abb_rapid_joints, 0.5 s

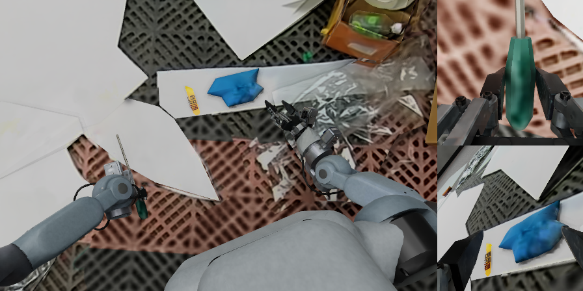R joints -88 46 2 94 78 26 0, 396 -270 168, 92 14 -37, -13 -78 -61, 79. L joints 1 -34 86 -104 -125 21 -45, 284 245 104, -1 0 -100, -7 -100 0, 29. Camera 142 28 1333, 16 -7 -98, -38 -92 0
T_ROB_R: MoveAbsJ [-87.9,46.5,2.0,94.5,77.6,26.0,0.1], vmax, fine, tool0;
T_ROB_R: g_MoveTo 78.5;
T_ROB_L: MoveAbsJ [0.6,-34.0,86.2,-103.6,-125.4,20.7,-45.2], vmax, fine, tool0;
T_ROB_L: g_MoveTo 28.5;

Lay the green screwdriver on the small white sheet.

T_ROB_R: g_MoveTo 79.6;
T_ROB_L: MoveAbsJ [1.3,-41.8,81.9,-99.3,-135.0,15.6,-51.0], vmax, fine, tool0;
T_ROB_L: g_MoveTo 0.0;
